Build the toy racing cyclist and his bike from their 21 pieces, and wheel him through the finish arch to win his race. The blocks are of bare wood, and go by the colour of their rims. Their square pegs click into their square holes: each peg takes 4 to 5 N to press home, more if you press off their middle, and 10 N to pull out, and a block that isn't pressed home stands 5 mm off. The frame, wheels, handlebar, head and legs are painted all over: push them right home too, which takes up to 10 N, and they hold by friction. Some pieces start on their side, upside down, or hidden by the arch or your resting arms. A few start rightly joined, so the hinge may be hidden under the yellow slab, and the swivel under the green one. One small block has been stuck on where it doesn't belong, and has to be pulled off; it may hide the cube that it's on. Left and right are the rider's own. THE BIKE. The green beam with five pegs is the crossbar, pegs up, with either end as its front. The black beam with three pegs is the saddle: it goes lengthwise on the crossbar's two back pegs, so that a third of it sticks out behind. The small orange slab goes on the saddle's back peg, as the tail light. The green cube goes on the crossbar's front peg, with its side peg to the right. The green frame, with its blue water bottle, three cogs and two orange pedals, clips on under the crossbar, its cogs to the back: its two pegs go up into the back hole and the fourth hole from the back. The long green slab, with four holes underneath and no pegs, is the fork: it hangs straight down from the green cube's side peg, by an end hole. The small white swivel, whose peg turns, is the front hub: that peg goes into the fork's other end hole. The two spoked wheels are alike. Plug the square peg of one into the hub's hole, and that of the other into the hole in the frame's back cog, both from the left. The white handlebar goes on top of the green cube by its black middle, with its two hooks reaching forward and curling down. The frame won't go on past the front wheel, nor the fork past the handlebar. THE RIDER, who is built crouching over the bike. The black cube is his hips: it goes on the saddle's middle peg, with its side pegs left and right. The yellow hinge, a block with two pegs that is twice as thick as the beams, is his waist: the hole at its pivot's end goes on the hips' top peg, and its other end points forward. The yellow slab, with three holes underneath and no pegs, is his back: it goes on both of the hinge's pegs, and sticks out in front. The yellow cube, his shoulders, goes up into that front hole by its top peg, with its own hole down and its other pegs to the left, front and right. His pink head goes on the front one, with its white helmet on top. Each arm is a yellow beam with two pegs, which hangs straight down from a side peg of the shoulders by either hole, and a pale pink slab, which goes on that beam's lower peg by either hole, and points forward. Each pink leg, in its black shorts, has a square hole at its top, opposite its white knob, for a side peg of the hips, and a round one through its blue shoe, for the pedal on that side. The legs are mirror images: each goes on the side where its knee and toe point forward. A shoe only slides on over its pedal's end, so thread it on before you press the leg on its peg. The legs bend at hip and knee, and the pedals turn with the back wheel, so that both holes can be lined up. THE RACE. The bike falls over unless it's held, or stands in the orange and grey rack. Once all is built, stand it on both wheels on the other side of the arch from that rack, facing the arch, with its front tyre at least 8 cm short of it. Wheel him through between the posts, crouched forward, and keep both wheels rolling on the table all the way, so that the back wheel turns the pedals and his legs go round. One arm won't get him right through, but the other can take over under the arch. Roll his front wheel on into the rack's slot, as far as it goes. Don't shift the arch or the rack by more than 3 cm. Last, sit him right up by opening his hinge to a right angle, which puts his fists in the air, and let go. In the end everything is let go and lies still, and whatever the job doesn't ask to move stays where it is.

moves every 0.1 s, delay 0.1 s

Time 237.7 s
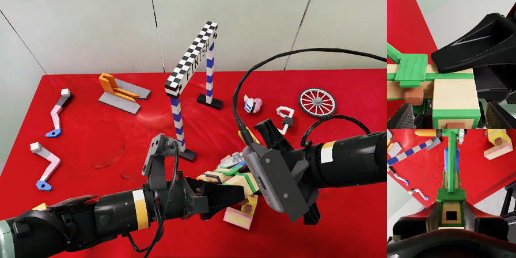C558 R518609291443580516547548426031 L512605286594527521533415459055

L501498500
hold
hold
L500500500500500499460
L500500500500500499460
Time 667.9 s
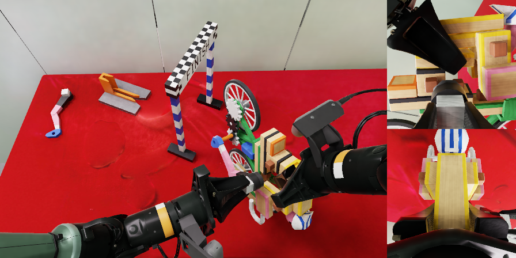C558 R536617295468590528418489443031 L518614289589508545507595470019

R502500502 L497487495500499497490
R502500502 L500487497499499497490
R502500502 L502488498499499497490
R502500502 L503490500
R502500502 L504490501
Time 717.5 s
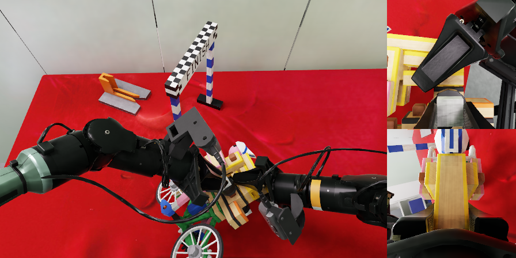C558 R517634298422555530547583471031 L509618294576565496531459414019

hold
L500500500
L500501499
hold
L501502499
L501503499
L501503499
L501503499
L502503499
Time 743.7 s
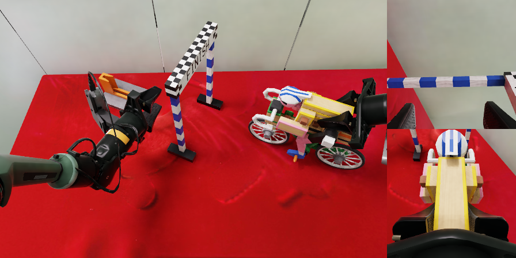C558 R565624333436568536543494590031 L472627352550516585516402509051

R494499494498499503490
R495499496499499503490
R496499497
R496499497
R496499497
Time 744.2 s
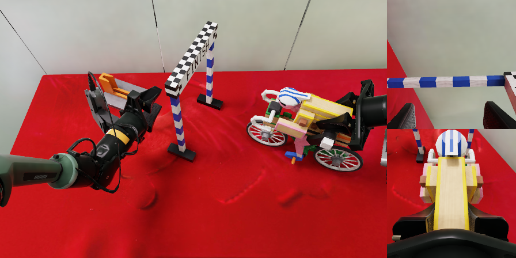C558 R564625332435568535543495590031 L472627352550516585516402509051

R496499497
R496499497
R496499496
R497499496
R498499497
R499498497499499502490
R499498497
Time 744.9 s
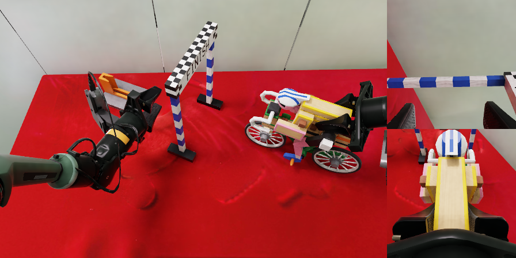C558 R564625331434567534543496590031 L472627352550516585516402509051

R499498498
R498498499
R499499499
hold
hold
R499499500
R499499499
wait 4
R499500500
R499501500
R499503500
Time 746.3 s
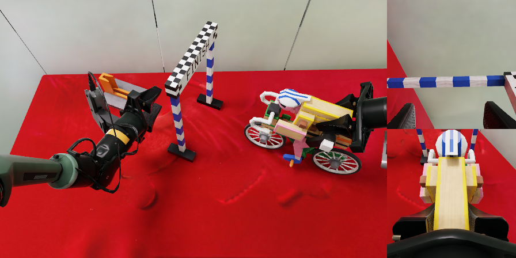C558 R564624330433566533542497591031 L472627352550516585516402509051

R500504500
R500505501
R500504501
R501504501
R501505501
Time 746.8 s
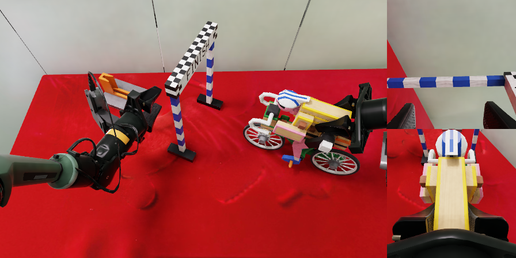C558 R563625330432566533541498591031 L472627352550516585516402509051

R501505501
R501505501
R502505501
R502505501
R502504501
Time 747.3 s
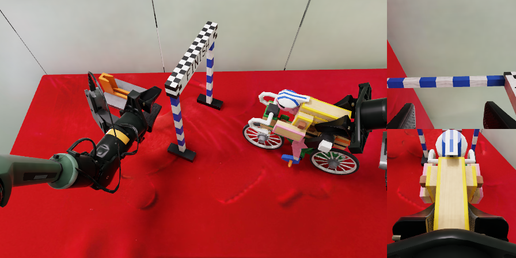C558 R563625330432565533541497591031 L472627352550516585516402509051

R502504501
R501504501
R501504501
R501504500
R501504500
R501504501
R501504500
R501504500
R501504500
R501504500
R501504500
R501503500
R501503500
R501503500
R501502500
R501502500
R501502500
R501502500
R501502500
R501502500
R500501500500500500514
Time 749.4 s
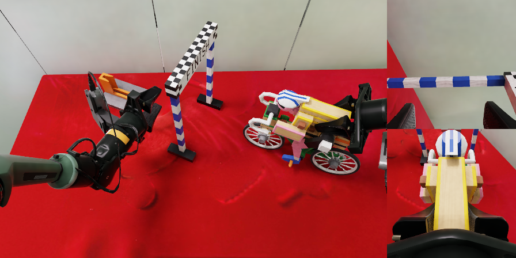C558 R563625331432565533542497591031 L472627352550516585516402509051

R499500499500500500506
R498500500
R497501499
R495502500
R494502501
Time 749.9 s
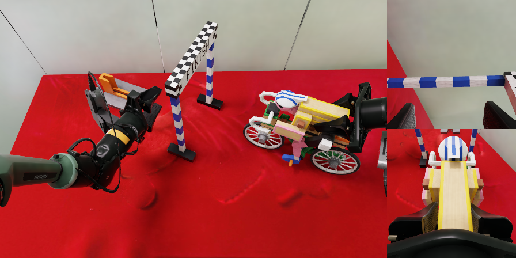C558 R563625331432564534543497590037 L472627352550516585516402509051

R489502503
R487502505
R483502507
R481502509
R478502511
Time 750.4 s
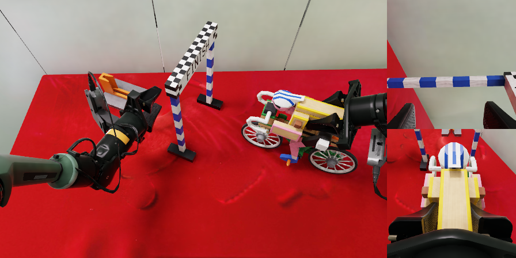C558 R557625333431564534542497591037 L472627352550516585516402509051

R477502512500501500500
R477502513
R477502514
R477502514500501500500
R477502514
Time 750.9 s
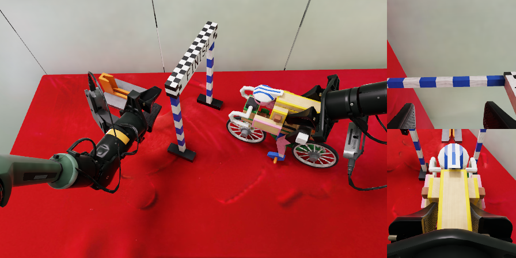C558 R547624337431563534542497591037 L472627352550516585516402509051

R476502514500501500500
R476502514
R476502514500501500500
R477502514500501501500
R477502514
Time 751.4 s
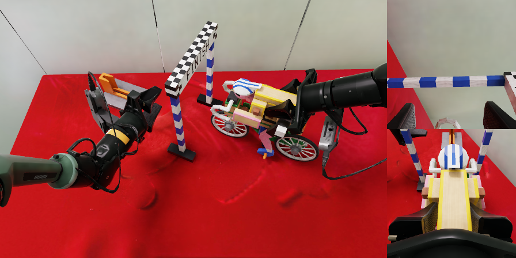C558 R536624342429562534542497591037 L472627352550516585516402509051

R476502514501501500500
R476502514
R476502514501500500500
R476502514
R476502514500501501500
